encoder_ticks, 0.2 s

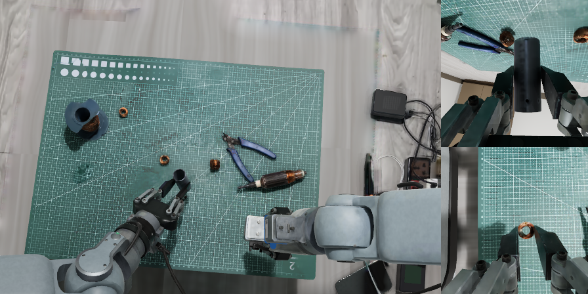R joints -126 -51 56 133 69 -18 -1, 236 -65 102, -1 41 -91, 100 4 0, 17. L joints 28 -24 67 -134 111 6 48, 329 85 83, 68 -38 -63, 33 92 -20, 26. Camera 169 -5 1257, 20 1 -98, 7 -100 0
611,1468,2690,3560,2839,1841,2033,17,2366,1777,2807,528,3306,2120,2593,26

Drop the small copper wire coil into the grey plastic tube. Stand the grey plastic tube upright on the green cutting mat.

590,1419,2740,3532,2869,1834,2025,0,2403,1815,2864,528,3472,2139,2582,0
